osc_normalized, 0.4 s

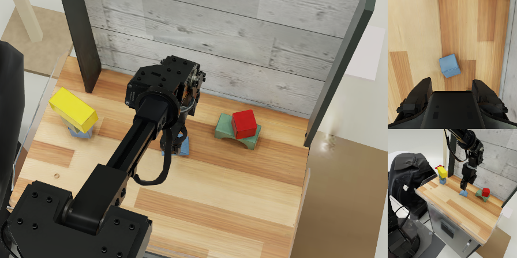R 322 -26 68, 1 1 -100, 100 -8 1, 55. Camera 6 -120 846, 38 9 -92, 23 -97 0

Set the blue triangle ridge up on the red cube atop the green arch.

[-0.008, 0.027, -0.049, -0.013, -0.011, 0.294, -1.00]
